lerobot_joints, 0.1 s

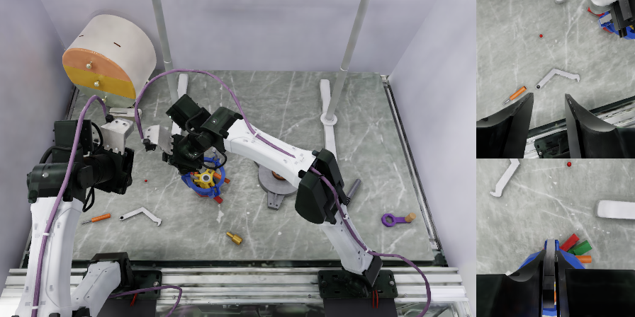R joints 55 131 125 -54 -20 -32, 275 159 135, -1 59 -81, 100 4 2, 9. L joints 3 51 62 -64 14 18, 205 289 218, 59 -21 -78, -34 -94 0, 38. Camera -175 42 954, 51 -4 -86, -1 -100 4
{"right_j1.pos": 54.9, "right_j2.pos": 130.8, "right_j3.pos": 124.7, "right_j4.pos": -53.6, "right_j5.pos": -19.9, "right_j6.pos": -31.8, "right_grip.pos": 10, "left_j1.pos": 3.2, "left_j2.pos": 51.3, "left_j3.pos": 62.4, "left_j4.pos": -64.1, "left_j5.pos": 13.5, "left_j6.pos": 18.4, "left_grip.pos": 42}

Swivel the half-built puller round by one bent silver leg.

{"right_j1.pos": 54.3, "right_j2.pos": 132.6, "right_j3.pos": 126.0, "right_j4.pos": -54.4, "right_j5.pos": -22.9, "right_j6.pos": -33.6, "right_grip.pos": 0, "left_j1.pos": 3.2, "left_j2.pos": 51.3, "left_j3.pos": 62.4, "left_j4.pos": -64.1, "left_j5.pos": 13.5, "left_j6.pos": 18.4, "left_grip.pos": 43}
